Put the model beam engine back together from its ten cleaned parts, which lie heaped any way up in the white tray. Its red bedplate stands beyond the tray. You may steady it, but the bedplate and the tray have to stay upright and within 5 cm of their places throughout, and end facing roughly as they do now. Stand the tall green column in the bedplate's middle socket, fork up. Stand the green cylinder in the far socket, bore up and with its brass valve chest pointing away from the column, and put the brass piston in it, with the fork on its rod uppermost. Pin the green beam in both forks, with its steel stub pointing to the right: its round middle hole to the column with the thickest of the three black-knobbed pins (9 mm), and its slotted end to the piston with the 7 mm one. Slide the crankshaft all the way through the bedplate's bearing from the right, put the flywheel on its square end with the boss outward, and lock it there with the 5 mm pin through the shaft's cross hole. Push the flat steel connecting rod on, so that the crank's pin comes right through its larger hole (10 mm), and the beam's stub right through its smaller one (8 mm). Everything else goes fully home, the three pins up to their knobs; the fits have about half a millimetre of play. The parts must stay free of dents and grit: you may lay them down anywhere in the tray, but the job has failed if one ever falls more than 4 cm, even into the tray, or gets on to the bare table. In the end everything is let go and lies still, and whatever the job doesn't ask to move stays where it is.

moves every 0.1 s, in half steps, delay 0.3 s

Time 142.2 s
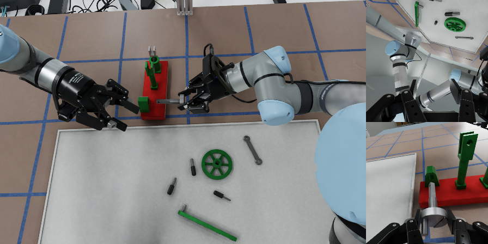C566 R489684348418556495503513599046 L466640312587525457541514590060

L500502500636540432500
L500502500603530448500
L500502500570522464500
L500502500540512481500
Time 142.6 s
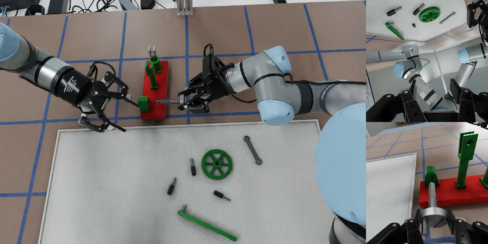C566 R489684348418556495503513599046 L466640312587525457550453573060

L500500500520506490500
L500500500509502496500
hold
hold
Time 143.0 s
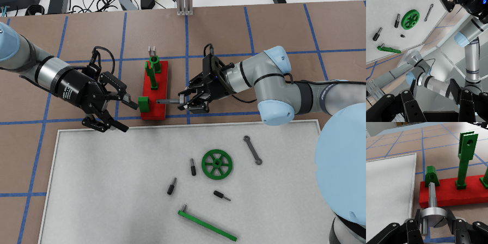C566 R489684348418556495503513599046 L466640312587525457548433557060

hold
hold
hold
L500504503502500499500
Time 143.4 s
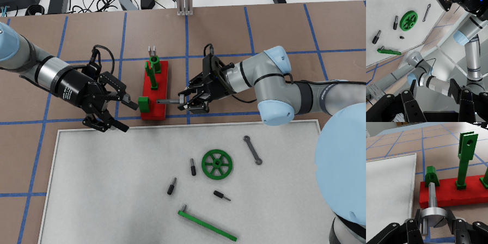C566 R489684348418556495503513599046 L466640312587525457547431555060

L497512507510502497500
L495526514524506495500
L492542520541508492500
L489560530557514491500
L486574539574518486500
L482586550588522486500
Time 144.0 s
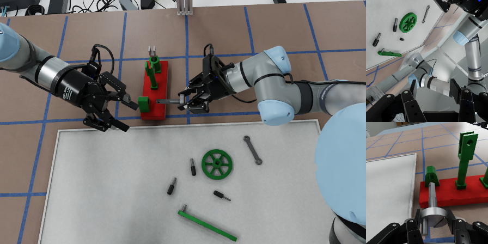C566 R489684348418556495503513599046 L466641313587527458547427550060

L479596557602528483500
L476602566612532484500
L475604572619536483500
L473604579624542484500
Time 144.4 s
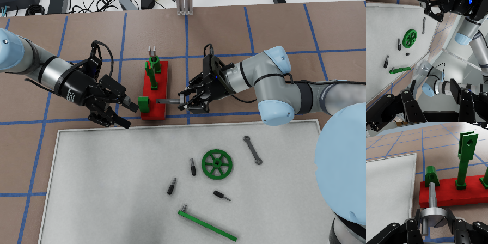C566 R489684348418556495503513599046 L464650318585535461545413520060

L472600581628546486500
L471596583629550488500
L471588583629552491500
L471580583624552494500
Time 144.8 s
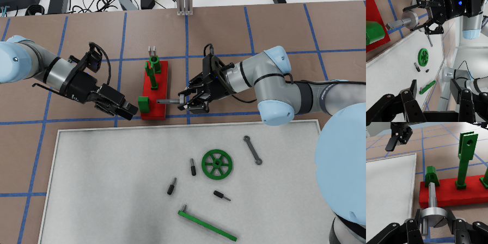C566 R489684348418556495503513599046 L461664328582549471537415461060

L473570579619552498500
L475562575612550501500
L478552568603548502500
L479544560591544506500
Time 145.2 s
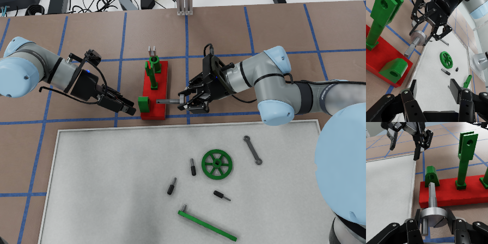C566 R489684348418556495503513599046 L458673337579558481523443421060

L482534550578538505500
L485528541561530506500
L489520530545522504500
L491514519527514503500
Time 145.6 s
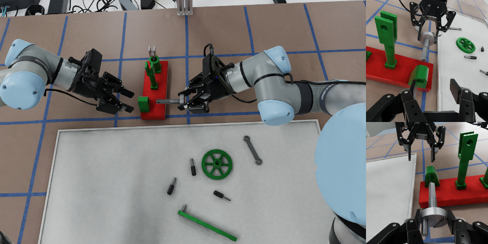C566 R489684348418556495503513599046 L455679346576565493505484401060

L495510511516508501500
L496508505508504501500
L498506501
L500504500
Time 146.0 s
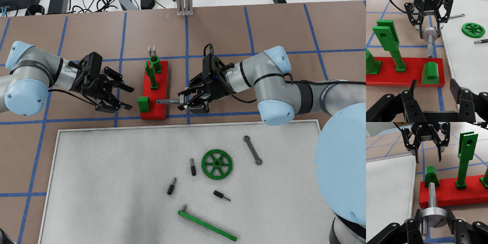C566 R489684348418556495503513599046 L454680348574567497498499400060

hold
hold
hold
hold
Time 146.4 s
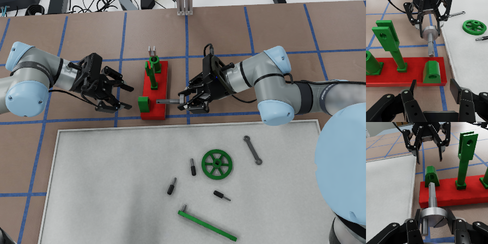C566 R489684348418556495503513599046 L454681349574567498497501400060

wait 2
L507504500500500500492
L512510499500500500492
L517514500500500500492
L517516500
L517514500
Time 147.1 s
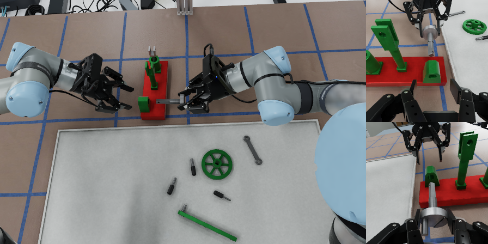C566 R489684348418556495503513599046 L455681349574567498497500400057

L517512500
L516512501
L514510499
L513510501
